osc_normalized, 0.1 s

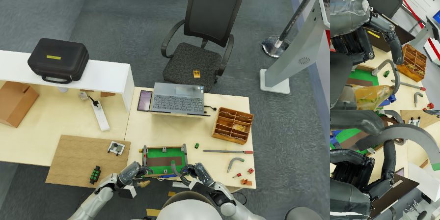R 266 -28 341, 1 93 -36, 93 12 34, 10, tips 29 116 121, 18 133 132, 2 107 74, -19 110 78, -39 109 74. L 257 106 288, -17 -92 -35, -90 29 -32, 32, tips 55 -111 116, 59 -150 129, 28 -105 68, 7 -114 72, -12 -119 68. Camera 74 43 1320, 46 1 -89, 5 -100 1

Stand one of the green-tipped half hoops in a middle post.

[-0.003, 0.000, -0.001, -0.003, -0.003, 0.001, 1.00, 0.000, 0.000, 0.000, 0.000, 0.000, 0.000, 0.000, 0.000, 0.000, 0.000, 0.000, 0.000, 0.000, 0.000, 0.000, -0.007, -0.017, 0.026, 0.042, -0.097, -0.018, 0.39, 0.000, 0.000, 0.000, 0.000, 0.000, 0.000, 0.000, 0.000, 0.000, 0.000, 0.000, 0.000, 0.000, 0.000, 0.000]
